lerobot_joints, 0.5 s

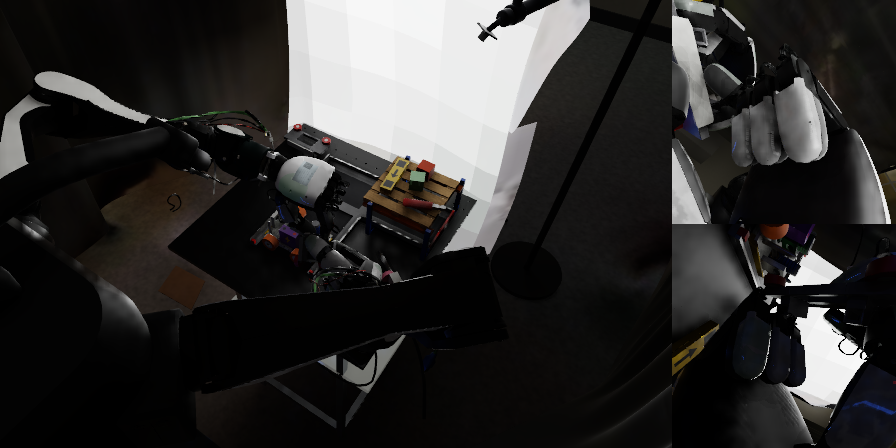R joints -65 -47 32 46 49 13, 332 -96 121, 55 76 34, -64 13 76, 73, tips 33 119 72, 36 21 79, 23 74 6, 39 72 -7, 54 70 -19. L joints 20 -71 61 70 -33 7, 346 -72 128, -53 -40 -75, 19 -92 35, 13, tips 36 -92 71, 35 -53 74, 19 -74 13, 34 -73 -1, 49 -73 -14. Camera -164 -429 899, 55 34 -77, 53 -85 0
{"right_j1.pos": -64.5, "right_j2.pos": -47.1, "right_j3.pos": 31.6, "right_j4.pos": 46.2, "right_j5.pos": 48.8, "right_j6.pos": 12.5, "right_grip.pos": 77, "right_thumb_x.pos": 33.4, "right_thumb_y.pos": 119.4, "right_thumb_z.pos": 72.3, "right_index_x.pos": 35.5, "right_index_y.pos": 21.3, "right_index_z.pos": 79.5, "right_middle_x.pos": 23.1, "right_middle_y.pos": 74.3, "right_middle_z.pos": 5.8, "right_ring_x.pos": 38.7, "right_ring_y.pos": 72.4, "right_ring_z.pos": -6.9, "right_little_x.pos": 54.2, "right_little_y.pos": 70.5, "right_little_z.pos": -19.4, "left_j1.pos": 20.1, "left_j2.pos": -71.4, "left_j3.pos": 60.7, "left_j4.pos": 69.7, "left_j5.pos": -33.0, "left_j6.pos": 7.0, "left_grip.pos": 13, "left_thumb_x.pos": 36.4, "left_thumb_y.pos": -92.4, "left_thumb_z.pos": 71.4, "left_index_x.pos": 35.4, "left_index_y.pos": -53.1, "left_index_z.pos": 74.2, "left_middle_x.pos": 19.3, "left_middle_y.pos": -73.6, "left_middle_z.pos": 13.4, "left_ring_x.pos": 34.0, "left_ring_y.pos": -73.2, "left_ring_z.pos": -0.6, "left_little_x.pos": 48.6, "left_little_y.pos": -72.9, "left_little_z.pos": -14.3}

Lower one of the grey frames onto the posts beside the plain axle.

{"right_j1.pos": -64.2, "right_j2.pos": -46.8, "right_j3.pos": 31.6, "right_j4.pos": 46.1, "right_j5.pos": 48.1, "right_j6.pos": 12.5, "right_grip.pos": 93, "right_thumb_x.pos": 32.4, "right_thumb_y.pos": 124.2, "right_thumb_z.pos": 72.2, "right_index_x.pos": 34.7, "right_index_y.pos": 16.8, "right_index_z.pos": 79.7, "right_middle_x.pos": 23.1, "right_middle_y.pos": 74.3, "right_middle_z.pos": 5.8, "right_ring_x.pos": 38.8, "right_ring_y.pos": 72.4, "right_ring_z.pos": -6.8, "right_little_x.pos": 54.2, "right_little_y.pos": 70.5, "right_little_z.pos": -19.4, "left_j1.pos": 19.7, "left_j2.pos": -71.3, "left_j3.pos": 61.3, "left_j4.pos": 70.4, "left_j5.pos": -32.4, "left_j6.pos": 7.2, "left_grip.pos": 0, "left_thumb_x.pos": 36.4, "left_thumb_y.pos": -92.7, "left_thumb_z.pos": 71.5, "left_index_x.pos": 35.4, "left_index_y.pos": -53.0, "left_index_z.pos": 74.2, "left_middle_x.pos": 19.3, "left_middle_y.pos": -73.6, "left_middle_z.pos": 13.4, "left_ring_x.pos": 34.0, "left_ring_y.pos": -73.2, "left_ring_z.pos": -0.6, "left_little_x.pos": 48.5, "left_little_y.pos": -72.9, "left_little_z.pos": -14.4}
